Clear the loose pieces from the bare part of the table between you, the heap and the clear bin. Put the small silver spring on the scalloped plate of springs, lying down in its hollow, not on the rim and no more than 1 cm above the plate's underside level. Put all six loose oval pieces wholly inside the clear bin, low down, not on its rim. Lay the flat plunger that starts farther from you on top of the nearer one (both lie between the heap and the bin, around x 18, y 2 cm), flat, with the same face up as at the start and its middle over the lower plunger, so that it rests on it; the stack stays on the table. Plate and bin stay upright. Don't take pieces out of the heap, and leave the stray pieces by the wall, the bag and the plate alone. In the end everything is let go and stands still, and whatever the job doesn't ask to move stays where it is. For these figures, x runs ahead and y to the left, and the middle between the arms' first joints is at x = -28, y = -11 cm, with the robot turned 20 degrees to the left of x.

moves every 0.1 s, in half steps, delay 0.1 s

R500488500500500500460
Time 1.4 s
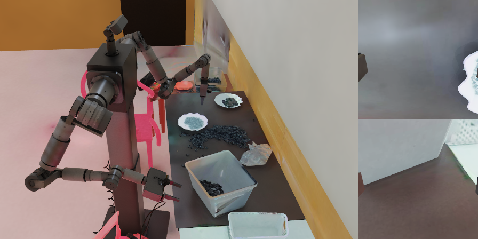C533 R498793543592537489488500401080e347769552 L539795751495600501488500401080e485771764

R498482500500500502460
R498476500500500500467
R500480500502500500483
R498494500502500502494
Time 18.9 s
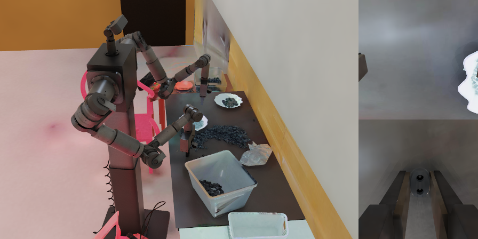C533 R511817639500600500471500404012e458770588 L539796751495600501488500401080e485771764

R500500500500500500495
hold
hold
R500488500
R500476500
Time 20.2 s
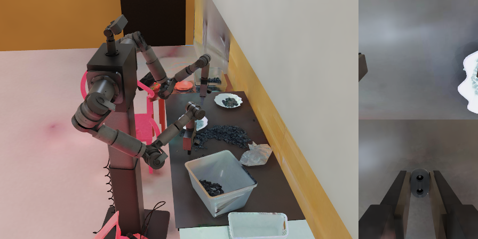C533 R517803629500600503480503402012e467764578 L539796751495600501488500401080e485771764

R582308333506464485490e597414373
R563292329503462479490e587398370
R535302341501462478490e568396381
R516336371498470480490e547410404
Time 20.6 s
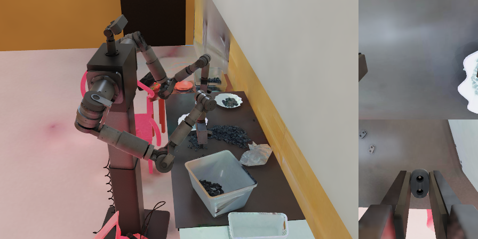C533 R528763596509599508512507401012e482748556 L539796751495600501488500401080e485771764

R506400421498482486490e525442440
R504460467499494492490e509476475
R501492492
hold
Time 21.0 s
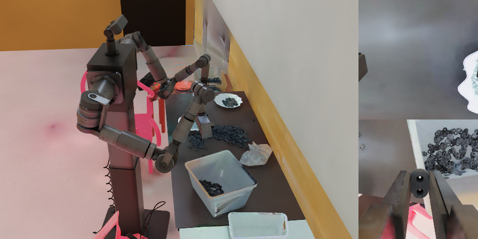C533 R528750585515599508521505402012e487739546 L539796751495600501488500401080e485771764

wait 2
R508510499500500502490e498502498
R532538494500496504490e493512493
R557576485501490508490e484524488
R573616471501490510490e478532485
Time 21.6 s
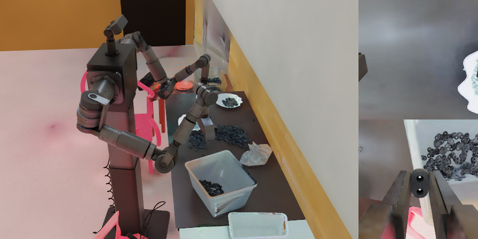C533 R536757584513599509525506403012e485741545 L539796751495600501488500401080e485771764

R574650450497490510490e473538481
R564674428493488511490e469538480
R545682410490488513490e469536480
R522672403487488512490e471532481
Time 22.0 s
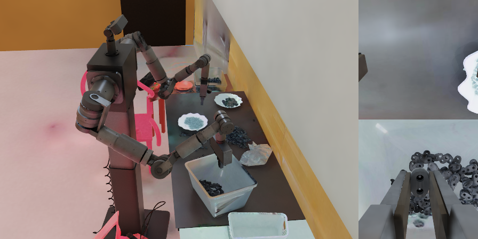C533 R551791570506600505535503406012e480748541 L539796751495600501488500401080e485771764

R504636417489490509490e476526487
R495584446493496507490e487516492
R495534478e496506497
R498506496
